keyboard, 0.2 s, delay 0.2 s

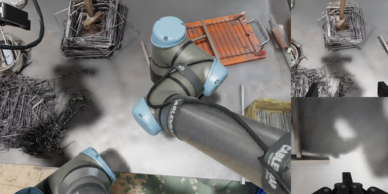R 26 688 334, -1 100 0, 33 0 -94, 0. L -314 359 346, 6 88 47, 99 -1 -10, 88. Camera 775, -4 91 42, 100 4 0

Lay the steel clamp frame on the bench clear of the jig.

R> d34 f4 w55 i6 e2 l4
